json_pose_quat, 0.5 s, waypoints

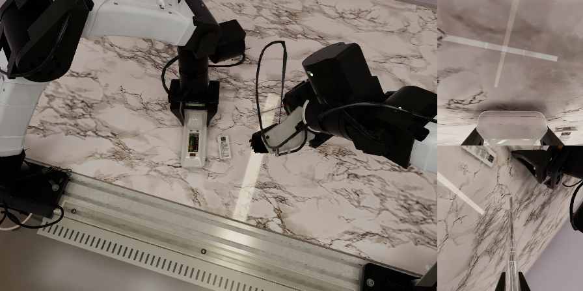R 239 -87 157, 45 43 -79, 45 65 61, 12. L 231 95 15, -33 -10 -94, 24 -97 2, 51. Camera -101 -39 701, 39 9 -92, 28 -96 2
{"right": {"position": [0.239, -0.087, 0.157], "rotation": [0.153, 0.300, 0.896, 0.288], "gripper": 0.012}, "left": {"position": [0.231, 0.095, 0.015], "rotation": [0.030, 0.977, 0.118, -0.173], "gripper": 0.051}}

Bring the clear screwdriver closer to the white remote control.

{"right": {"position": [0.197, -0.044, 0.160], "rotation": [0.277, 0.113, 0.934, 0.195], "gripper": 0.000}, "left": {"position": [0.227, 0.101, 0.010], "rotation": [0.013, 0.978, 0.113, -0.176], "gripper": 0.030}}
